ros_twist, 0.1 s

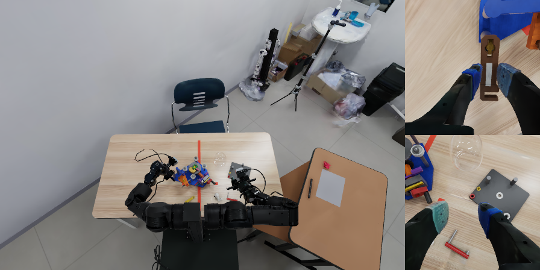R 261 -214 208, 73 24 -64, 32 -95 1, 30. L 321 178 109, 19 -19 -96, -70 -71 0, 17. Camera -172 -30 1359, 53 0 -85, -1 -100 -1

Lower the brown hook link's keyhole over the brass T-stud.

right_twist: {linear: {x: 0.000, y: 0.000, z: 0.000}, angular: {x: 0.00, y: 0.00, z: 0.00}}
right_gripper: {position: 0.031}
left_twist: {linear: {x: 0.000, y: 0.012, z: -0.010}, angular: {x: 0.00, y: 0.00, z: 0.00}}
left_gripper: {position: 0.000}
